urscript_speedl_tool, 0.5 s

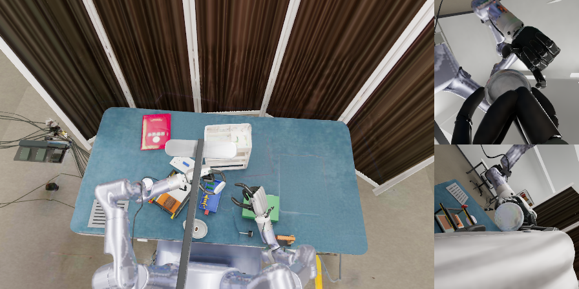R 83 1058 319, -98 -5 19, 14 -84 53, 66, tips -17 88 127, -32 138 145, -31 74 86, -43 74 67, -58 71 57. L 15 1054 340, 74 -2 -68, 64 -30 71, 59, tips 24 88 128, 45 134 145, 34 77 77, 47 83 63, 62 81 51. Camera 1320, 1 89 45, 100 -1 0

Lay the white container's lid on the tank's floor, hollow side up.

speedl(in_tool([0.000, -0.001, 0.001, 0.00, 0.00, 0.00]), a=5) # right
rq_move(65) # right
set_thumb([0.000, 0.000, 0.000]) # right
set_index([0.000, 0.000, 0.000]) # right
set_middle([0.000, 0.000, 0.000]) # right
set_ring([0.000, 0.000, 0.000]) # right
set_little([0.000, 0.000, 0.000]) # right
speedl(in_tool([0.049, -0.048, -0.085, 0.29, 0.59, 0.10]), a=5) # left
rq_move(213) # left
set_thumb([0.000, 0.000, 0.000]) # left
set_index([0.000, 0.000, 0.000]) # left
set_middle([0.000, 0.000, 0.000]) # left
set_ring([0.000, 0.000, 0.000]) # left
set_little([0.000, 0.000, 0.000]) # left
